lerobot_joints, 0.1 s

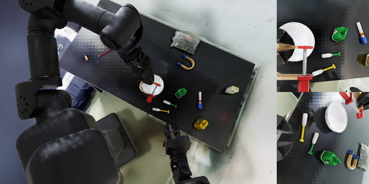R joints -56 -71 58 -141 -86 48 -8, 359 -70 82, 36 65 -68, 86 -51 -3, 17. L joints -124 64 -104 -125 112 70 7, 379 167 136, 22 -33 -92, -84 -54 -1, 6. Camera 228 19 808, 11 19 -98, 87 -49 0
{"right_j1.pos": -55.6, "right_j2.pos": -71.1, "right_j3.pos": 57.8, "right_j4.pos": -141.2, "right_j5.pos": -86.5, "right_j6.pos": 47.8, "right_j7.pos": -8.3, "right_grip.pos": 18, "left_j1.pos": -123.8, "left_j2.pos": 64.0, "left_j3.pos": -104.4, "left_j4.pos": -125.1, "left_j5.pos": 112.0, "left_j6.pos": 69.9, "left_j7.pos": 7.1, "left_grip.pos": 6}

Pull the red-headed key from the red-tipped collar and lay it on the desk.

{"right_j1.pos": -56.4, "right_j2.pos": -61.1, "right_j3.pos": 54.9, "right_j4.pos": -140.4, "right_j5.pos": -96.6, "right_j6.pos": 51.9, "right_j7.pos": -21.5, "right_grip.pos": 41, "left_j1.pos": -125.4, "left_j2.pos": 57.4, "left_j3.pos": -110.4, "left_j4.pos": -116.6, "left_j5.pos": 129.2, "left_j6.pos": 70.7, "left_j7.pos": 23.2, "left_grip.pos": 0}
